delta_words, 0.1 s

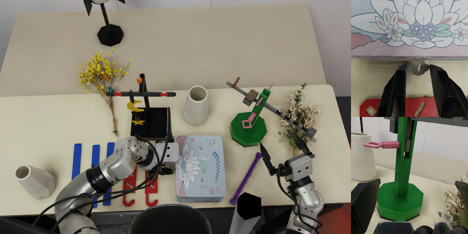R 269 752 316, -34 0 94, 93 -14 33, 82. L -17 812 263, 59 81 0, 0 0 -100, 23. Camera 864, 0 89 46, 100 1 0

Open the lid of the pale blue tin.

R right 0 L right 3 up 32 near 1 tipleft 2 close 7
